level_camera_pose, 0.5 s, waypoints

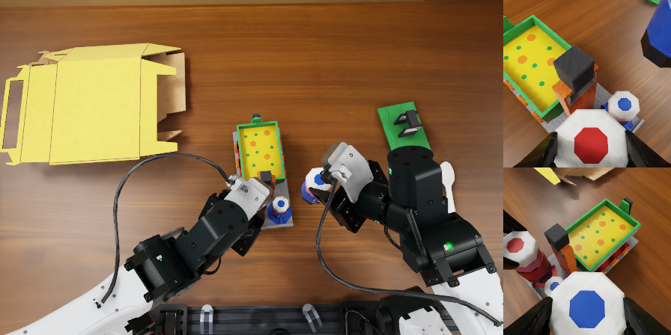R 120 695 201, -60 64 48, 62 0 78, 44. L -2 762 178, 47 65 59, 78 0 -63, 44. Camera 917, 0 95 31, 100 0 0
R530674300440564548562500578044 L500690295547565559578500437044

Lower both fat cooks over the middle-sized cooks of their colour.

R530674300440564548562500578033 L500691295547566559578501437033
